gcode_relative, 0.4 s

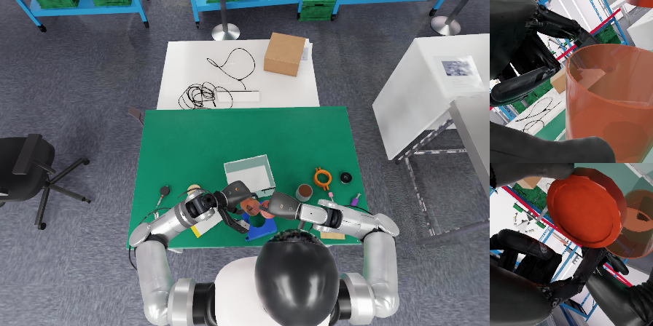R 293 -38 318, 40 27 -88, 25 89 39, 63, tips 36 121 126, 47 165 149, 30 99 79, 7 105 80, -18 110 73. L 325 46 283, 10 -19 -98, -63 75 -21, 58, tips 85 -115 113, 94 -155 139, 48 -91 76, 27 -99 79, 11 -103 74. Camera 51 53 1287, 42 0 -91, -4 -100 -2

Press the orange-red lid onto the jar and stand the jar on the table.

T1 G91 G1 X2.9 Y38.3 Z0.1 A1.6 B-7.0 C6.7 S18.6
T2 G91 G1 X0.0 Y0.0 Z0.0 A0.0 B0.0 C0.0 S17.2
